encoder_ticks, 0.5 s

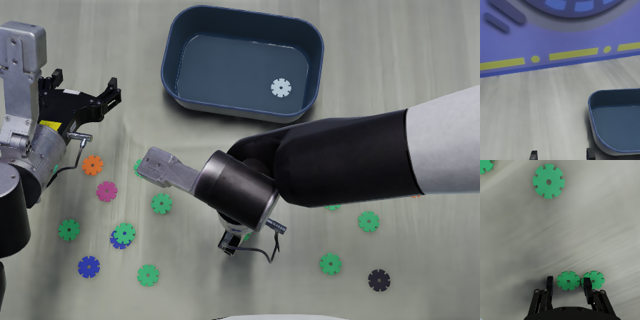R joints 91 11 -120 -100 135 48 -42, 284 4 16, 1 0 -100, 87 -50 1, 43. L joints 3 25 5 -126 -39 60 18, 462 216 156, 81 -14 -57, -17 -98 -1, 69. Camera 149 2 858, 28 0 -96, -1 -100 -1
3088,2175,677,913,3581,2591,1569,43,2087,2335,2101,616,1599,2735,2254,69

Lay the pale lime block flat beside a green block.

3123,2234,680,878,3564,2623,1594,43,2087,2335,2101,616,1599,2735,2254,69
